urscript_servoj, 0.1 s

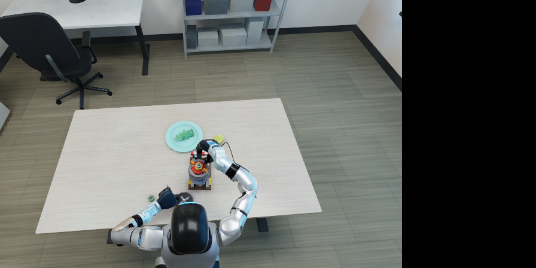R joints -93 -52 65 6 13 41 32, 348 -66 250, -43 59 -69, 88 45 -16, 31, tips -55 63 113, -52 101 120, -62 49 36. L joints -22 54 -58 -4 84 10 29, 256 124 34, 60 9 -80, 16 -99 0, 28, tips 2 64 123, 2 100 130, 42 42 54. Camera -154 -32 1215, 56 -3 -83, -7 -100 -1
servoj([-1.6291, -0.9100, 1.1306, 0.1073, 0.2260, 0.7162, 0.5577]) # right
rq_move(176) # right
set_thumb([-0.055, 0.063, 0.113]) # right
set_index([-0.052, 0.101, 0.120]) # right
set_middle([-0.062, 0.049, 0.036]) # right
servoj([-0.3909, 0.9472, -1.0098, -0.0702, 1.4746, 0.1687, 0.5004]) # left
rq_move(180) # left
set_thumb([0.002, 0.064, 0.123]) # left
set_index([0.002, 0.100, 0.130]) # left
set_middle([0.042, 0.042, 0.054]) # left

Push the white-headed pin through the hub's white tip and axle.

servoj([-1.6458, -0.9040, 1.1336, 0.1058, 0.2125, 0.7184, 0.5550]) # right
rq_move(184) # right
set_thumb([-0.055, 0.062, 0.113]) # right
set_index([-0.052, 0.102, 0.120]) # right
servoj([-0.4106, 0.9163, -1.0060, -0.0012, 1.4850, 0.1806, 0.5388]) # left
rq_move(188) # left
